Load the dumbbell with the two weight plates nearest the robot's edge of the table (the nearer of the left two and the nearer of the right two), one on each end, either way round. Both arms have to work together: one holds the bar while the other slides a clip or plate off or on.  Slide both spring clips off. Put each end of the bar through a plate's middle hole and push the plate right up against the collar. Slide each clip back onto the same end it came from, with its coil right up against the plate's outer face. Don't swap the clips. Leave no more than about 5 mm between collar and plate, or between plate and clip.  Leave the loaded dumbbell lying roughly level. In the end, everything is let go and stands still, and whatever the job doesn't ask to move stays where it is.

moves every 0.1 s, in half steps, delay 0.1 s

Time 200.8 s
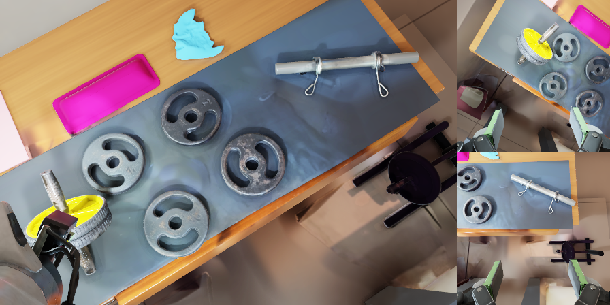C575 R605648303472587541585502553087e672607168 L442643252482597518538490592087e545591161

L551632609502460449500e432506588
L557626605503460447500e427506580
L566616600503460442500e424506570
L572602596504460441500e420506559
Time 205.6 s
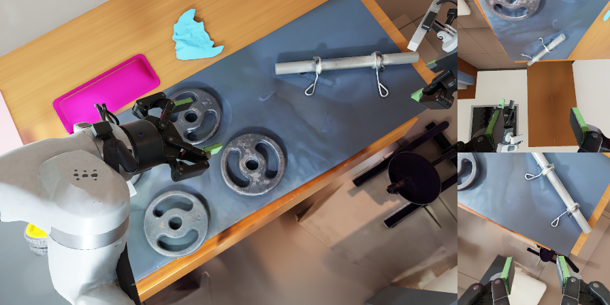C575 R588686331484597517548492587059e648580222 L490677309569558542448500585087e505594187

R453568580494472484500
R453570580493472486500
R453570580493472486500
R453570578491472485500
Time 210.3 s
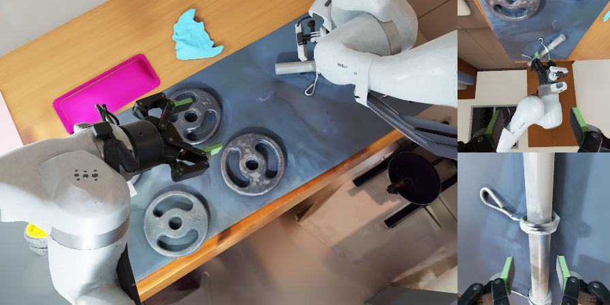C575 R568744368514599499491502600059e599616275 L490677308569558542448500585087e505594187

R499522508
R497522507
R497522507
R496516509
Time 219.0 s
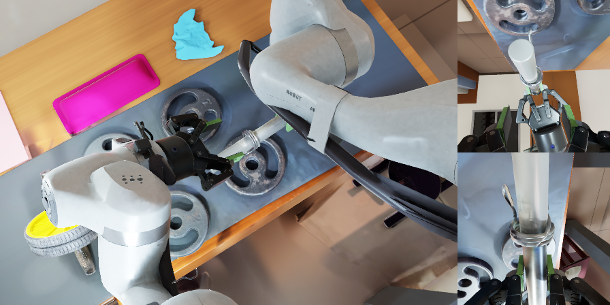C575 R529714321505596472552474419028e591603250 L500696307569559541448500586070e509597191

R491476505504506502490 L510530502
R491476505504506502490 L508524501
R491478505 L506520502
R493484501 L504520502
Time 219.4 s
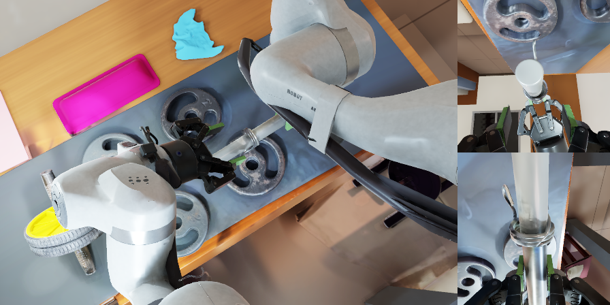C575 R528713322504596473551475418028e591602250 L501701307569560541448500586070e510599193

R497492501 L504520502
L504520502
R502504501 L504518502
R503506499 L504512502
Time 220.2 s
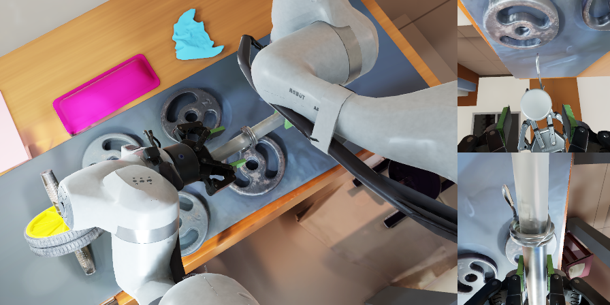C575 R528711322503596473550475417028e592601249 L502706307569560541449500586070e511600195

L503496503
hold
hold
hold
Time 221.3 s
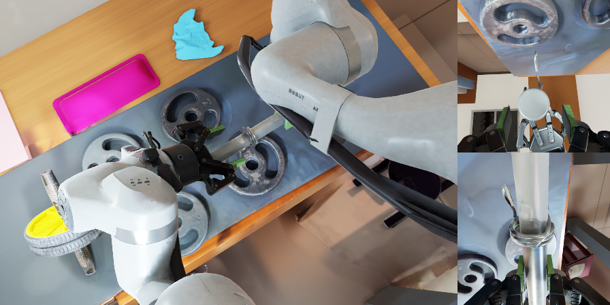C575 R528711322503596473550475417028e592602249 L502706307569558543448500585070e510601196

L501496498
L514498504501500498486
L522502509501500498486
L526504511501500498486
L525506513
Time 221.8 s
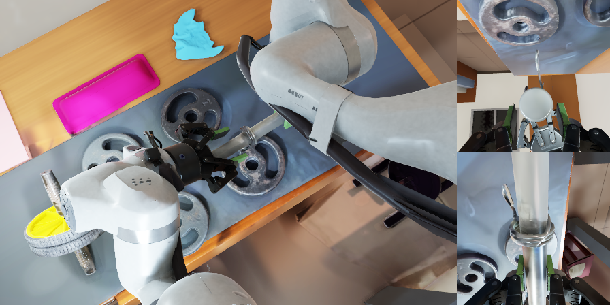C575 R528711322503596473550475417028e591602249 L503706308570557543448500585056e510601196

L520510513
L519512512
L515512511500500500500
L514514513e522514516
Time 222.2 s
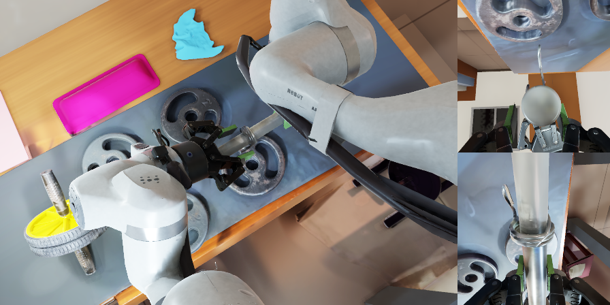C575 R528711322503596473550475417028e591602249 L506706309571556543448500585056e511601196

L512518512e523518517
L512522512
L509524508
L503522508
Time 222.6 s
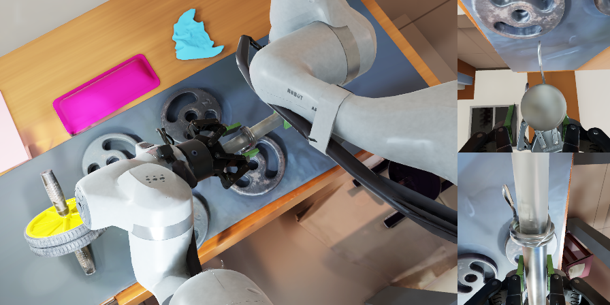C575 R528711322503596473550475417028e591602249 L509706310571555544447500585056e512601196

L498520506
L495516507
L497516507
L498516506
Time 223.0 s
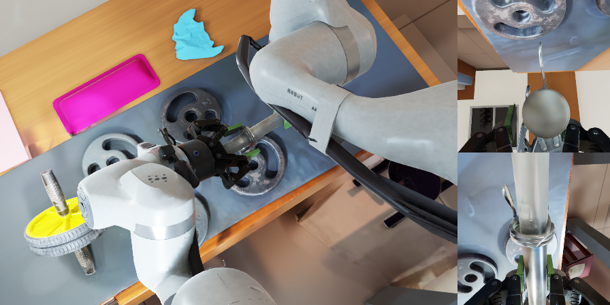C575 R528711322503596473550475417028e591602249 L509706310571555544447500585056e512602196

L499514506
L501510507
L501504509
L499500506
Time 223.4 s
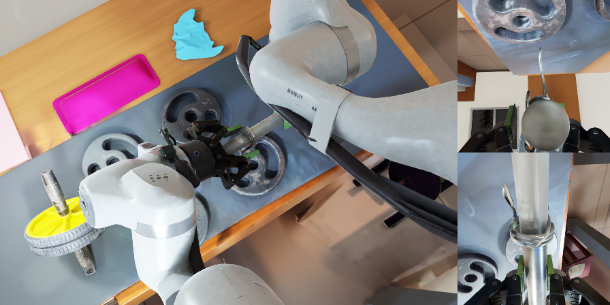C575 R528711322503596473550475417028e591602249 L509708310570556543447500585056e513603198

L498498504
hold
hold
hold
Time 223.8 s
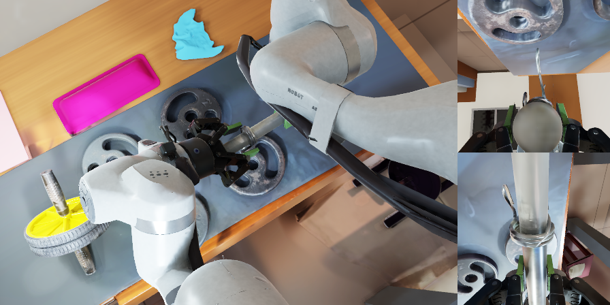C575 R528711322503596473550475417028e591602250 L509709311570556543448500586056e514604198

hold
L501498498498498499460
L501498498498498499460
L501498498498498499460
L501498498498498499460
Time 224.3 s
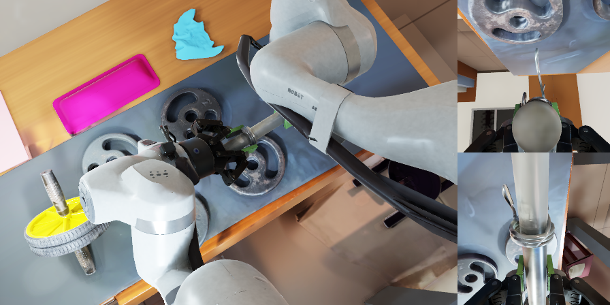C575 R528711322503596473550475417028e591602250 L508708311570556543448500585039e514604198

L501498498498498499462
L501498498498500499462
L501498498500500500462
hold
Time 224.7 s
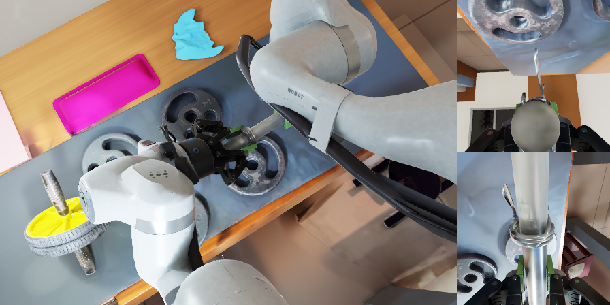C575 R528711322503596473550475417028e591602250 L508708311570556543448500585038e514603198

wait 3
L494498493495494507490
L487500490493488512490
L480500485494488508490
L474500480499488502490
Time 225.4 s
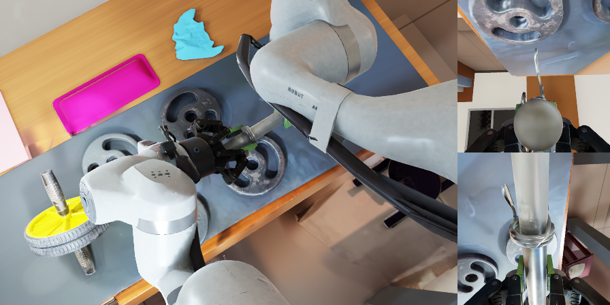C575 R528711322503596473550475417028e591602250 L508708311569558544446501584038e514603198

R502502496 L470500474503502499490
R504502500 L466500472504512495490
R509502504 L464500473504520500490
R510500507 L462502473501524507490
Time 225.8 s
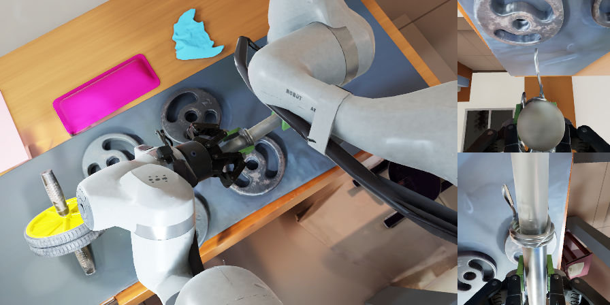C575 R526711321502596472551475417028e591602250 L506708310569557544445502584038e514602197

R513502510 L459506474496516514490
R514502513 L458510476493508517490
R516502513 L456512475493494512490
R516502513 L453512473493482510490
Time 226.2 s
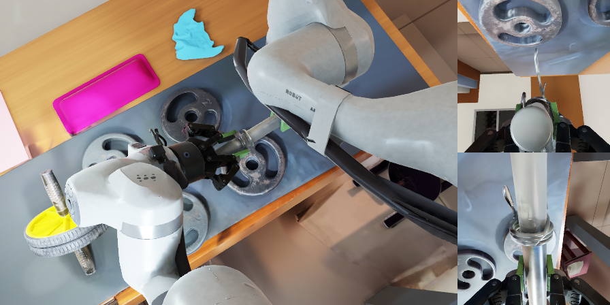C575 R526711320502596472551475418028e591602250 L504707308570558541449501586038e512602197

R514502508 L454510470498482504490
R506504501 L463506469503486497490
R505504498 L463500469505498493490
R506504501 L458500467507510494490
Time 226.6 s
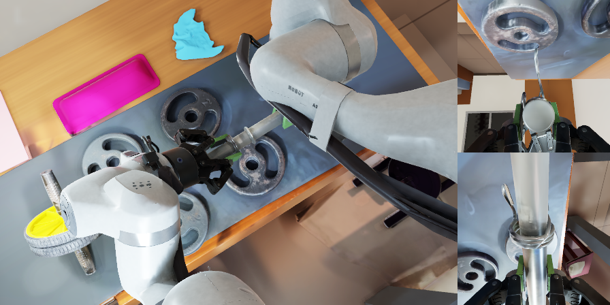C575 R527711322502596472550475417028e591602250 L500709306568559544444502583038e512602197

R510502502 L454500465504518500490
R510502502 L453504467502524505490
R509502504 L454510470496516514490
R512502507 L450514470492508518490
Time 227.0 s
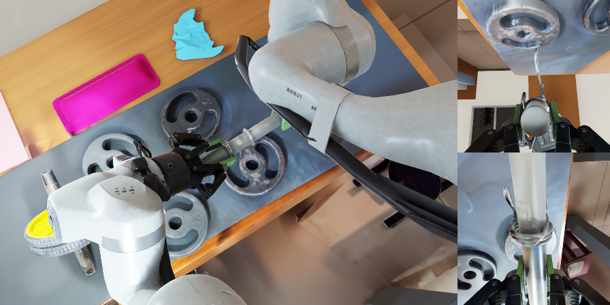C575 R526711321502596472551475417028e591602250 L498707304571556542448501586038e510602197

R514502508 L444516467494494515490
R515502511 L438516467494482513490
R515502511 L433516463498480506490
R514502508 L440508461501484498490
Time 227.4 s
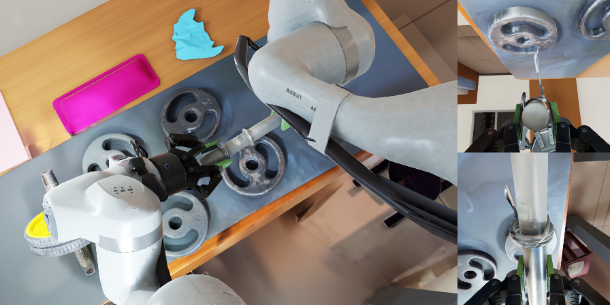C575 R526711321502596472550475417028e591602250 L495708303569559542447501585038e510601196

R511504505 L448502465504498495490
R512504503 L451500466507510494490
R512502503 L451500468506518501490
R506502501 L452506469501524507490
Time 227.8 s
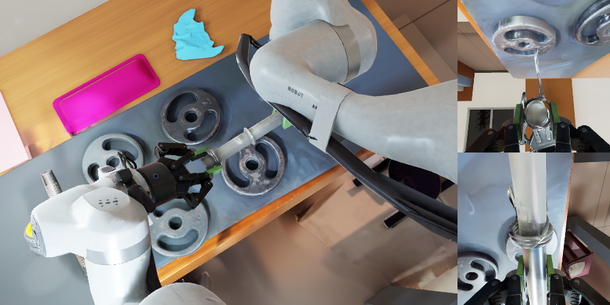C575 R527711322502596473550475417028e591602250 L491708300570556544445502584038e508601196

R504502500 L454514471496516514490
R507502503 L449518472492506518490
R507502503 L451518472493502517490
R509502504 L445518470494498513490
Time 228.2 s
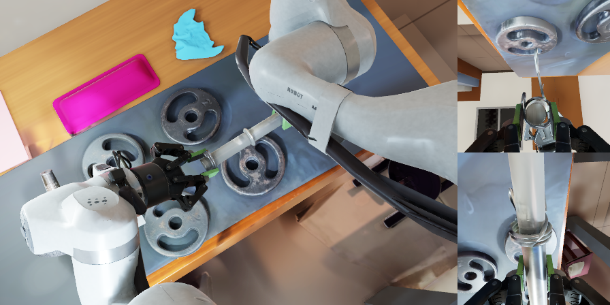C575 R527711321502596472550475417028e591602250 L490707298572557541450501587038e506601196

R509502504 L442518468497496507490
R509502504 L440518468498494506490
R510502507 L434518465498494506490
R510502507 L435516463498494506490
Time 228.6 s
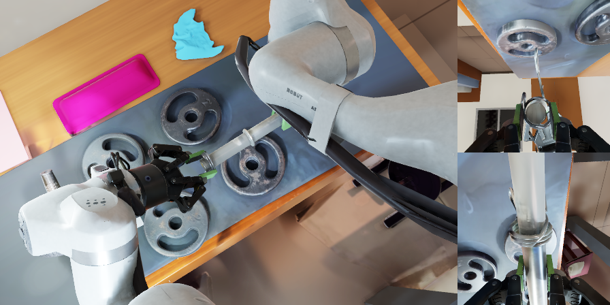C575 R527711321502596472550475417028e591602250 L488707297571557541449501586038e506601196

R507502503 L448514469
R502502496 L469512476
R492502488 L486510481500506504490
R487500486 L498510484500508504490
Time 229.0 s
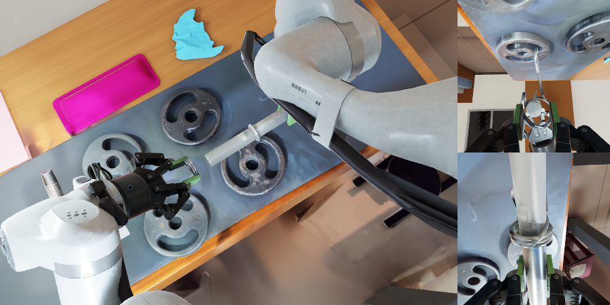C575 R530711323503596473549475416028e592602250 L480708295568558544445502583038e504601196

R486500487 L498508484500508504490
R489498491 L498508484500508504490
R493498495 L498508484500508504490
L499508487500506504490
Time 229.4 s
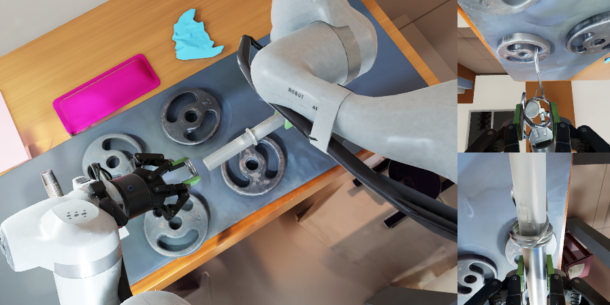C575 R528711322503596473550475417028e591602250 L480708295568559543446501584038e504601196

L498504490
R501498503 L499502493
R501498503
R501498503
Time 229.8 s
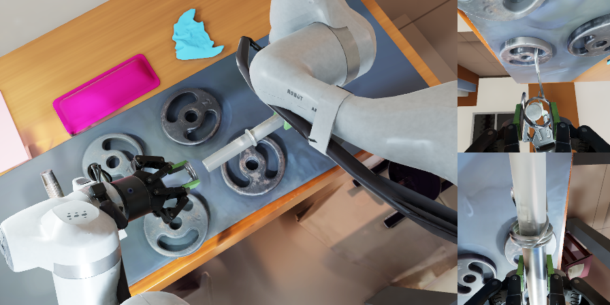C575 R528711321503596473550475417028e591602250 L480709293568560542447500585038e504601196

hold
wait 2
L491498496503510512490
L479498489507520525490
L470498489511528535490
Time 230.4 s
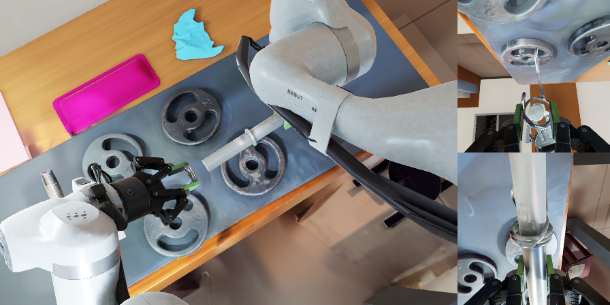C575 R528711322503596473550475417028e591602250 L480710292568561540450498587038e505601196

L465494496513530540490
L466494503516530544490
L467494506516530544490
L470496509516532544490
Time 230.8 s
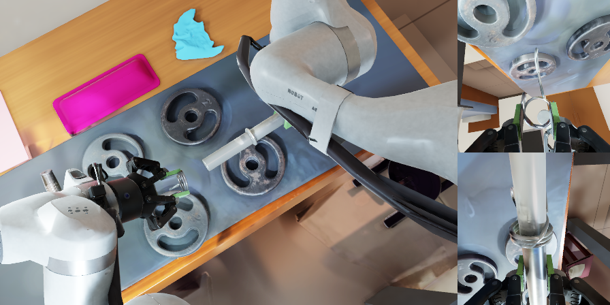C575 R528711322503596473550475417028e591602250 L475710289562571533466485593038e506600195

L471498512516532544490
L473500517516532544490
L474504519515532546490
L475506522517532546490
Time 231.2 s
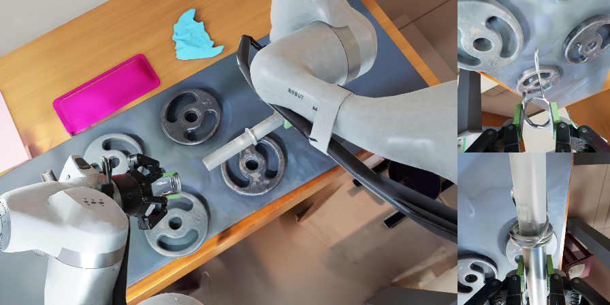C575 R528711322503596473550475417028e591602250 L471712289551581529488474596038e509599194

L476506525517532546490
L479508524516532544490
L482512523516532544490
L482518521516532544490
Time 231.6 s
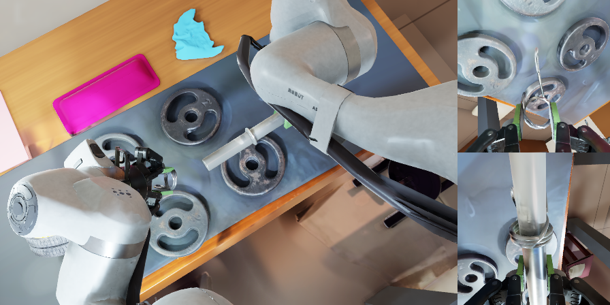C575 R528711322503596473550475417028e591602250 L468713292538589527512466593038e512599194

L482522521515532546490
L483524519515532546490
L482526521515532546490
L483532523515530546490
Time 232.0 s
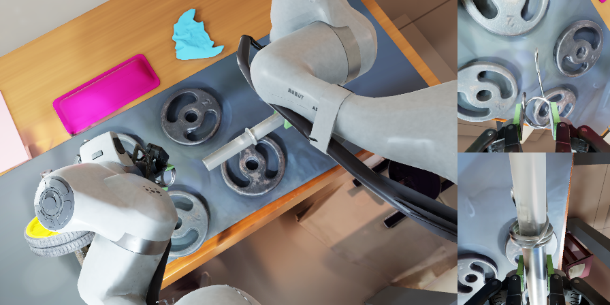C575 R528711322503596473550475417028e591602250 L467716294523593529535464586038e516599193

L483536523513530545490
L484542526513530547490
L484546526514530548490
L486548529514530548490
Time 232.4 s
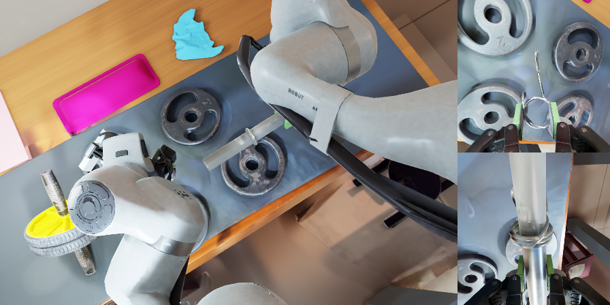C575 R528711322503596473550475417028e591602250 L465720296509594533557468576038e520600194

L486548529517530546490
L486550527517528546490
L487552525518528545490
L487556520516528544490
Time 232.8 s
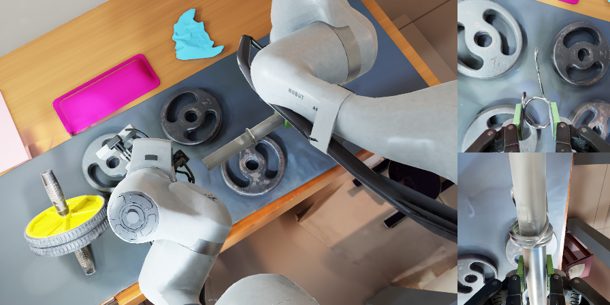C575 R528711322503596473550475417028e592602250 L465725299495592540576478561038e523603196

L483558519516526544490
L480560515516526544490
L481558520516526544490
L481558520512516533490e541576550
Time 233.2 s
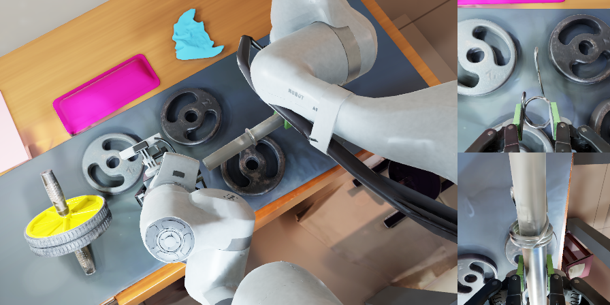C575 R528711322503596473550475417028e592602250 L465733300485586549589491545038e524607200

L482556521508508523490e552578546
L485554520504500517490
L489548519502496510490
L490538518502494505490
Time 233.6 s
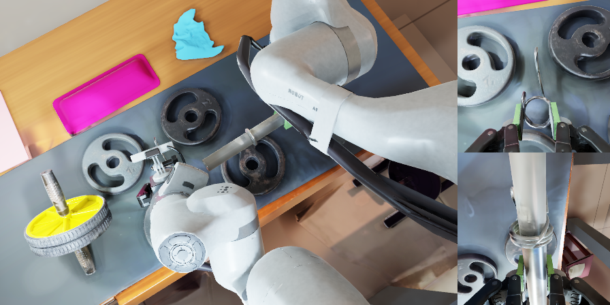C575 R528711322503596473550475417028e592602250 L464739300480583553593499538038e527614205

L489528515503494503490
L488524512504494502490e521536518
L489524511504494502490e522536516
L492526509504494502490
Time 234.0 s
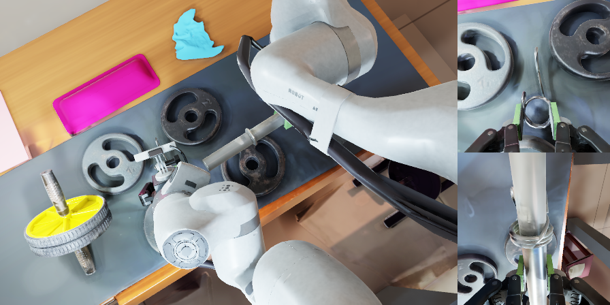C575 R528711322503596473550475417028e592602250 L464743301479583552593500537038e530618207

L494526508503494503490
L494522508503494503490
L494516508503494503490
L492512508504494502490
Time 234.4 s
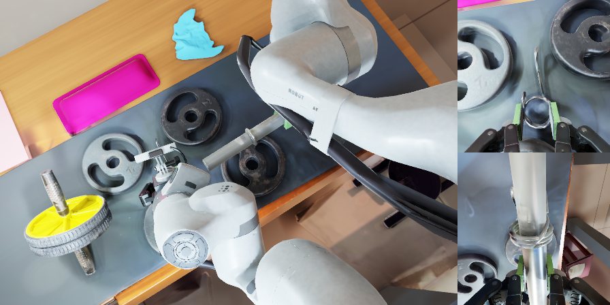C575 R528711322503596473550475417028e592602250 L464745301479583552593500537038e531620208

L492510508504494502490
L492510508504494502490
L495510507502494501490
L496510505
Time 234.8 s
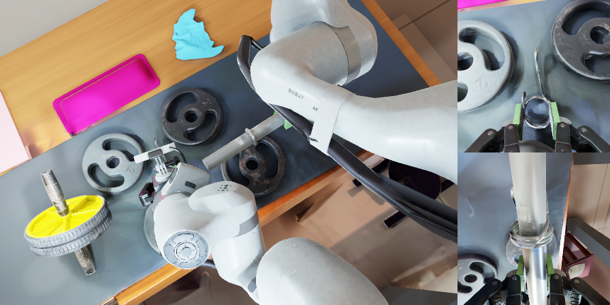C575 R528711322503596473550475417028e592602250 L463745302478582553592500538038e531621208

L497506501
hold
hold
L499496497
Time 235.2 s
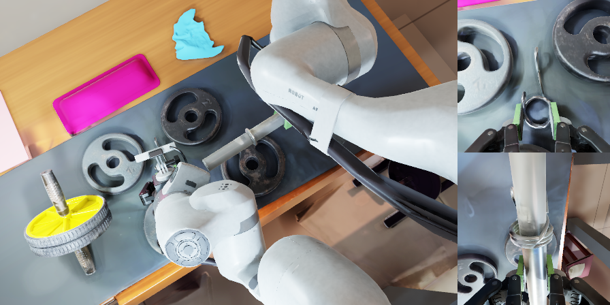C575 R528711322503596473550475417028e592602250 L463747302478582553592500539038e532623209

L499496497
L501496498
L501496498
L501496498
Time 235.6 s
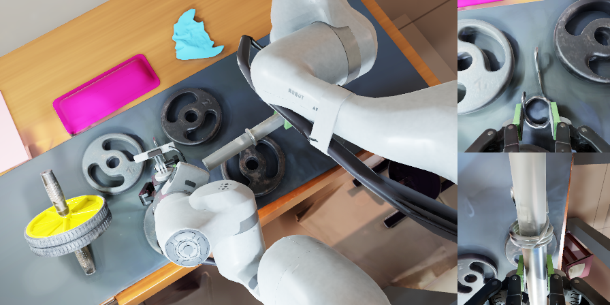C575 R528711322503596473550475417028e592602250 L463747302477582553592500540038e532623209

hold
hold
hold
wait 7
L503498499500500500520
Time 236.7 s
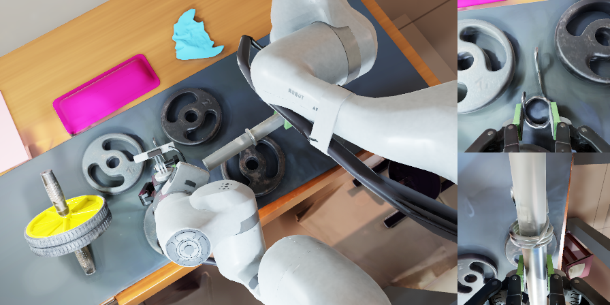C575 R528711322503596473550475417028e592602250 L463746302477582553592500540038e532623209

L503500499500500500520
L503500497500500500520
L502500496500500500515
L502502496
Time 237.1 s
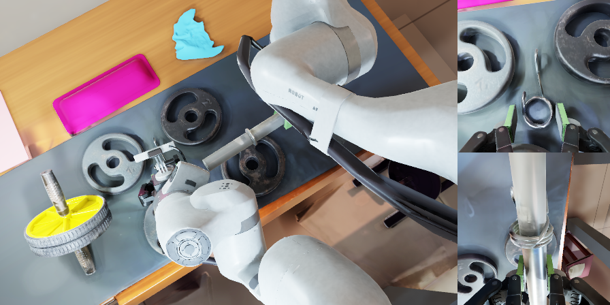C575 R528711322503596473550475417028e592602250 L463746303477582553592500540056e532623209

L502502496
L502502496
L502502496
L500502496
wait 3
L500470500
L500440500
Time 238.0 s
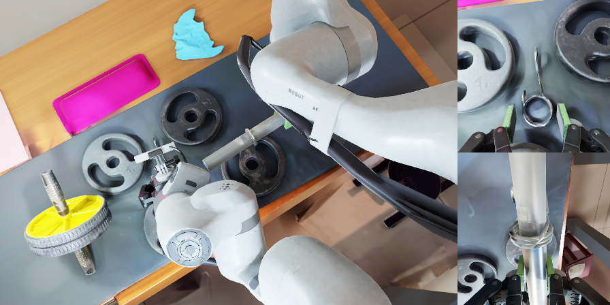C575 R528711322503596473550475417028e592602250 L463746302477582553592500540058e532622209

L502418501501496494500
L509406499499490487500
L515408496498478475500
L518414493497468466500e480422446
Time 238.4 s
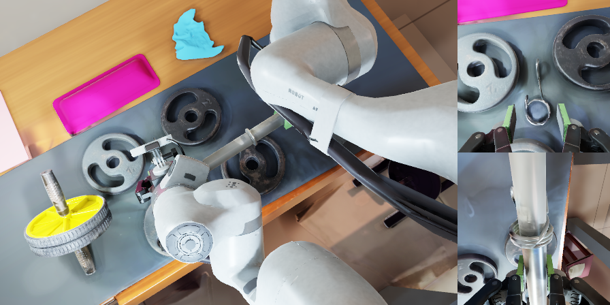C575 R528711322503596473550475417028e592602250 L463736303476582552590500543058e530616205

L524420491497462462500e498434445
L532426487494460458500
L542430488492460457500
L550434489491460459500
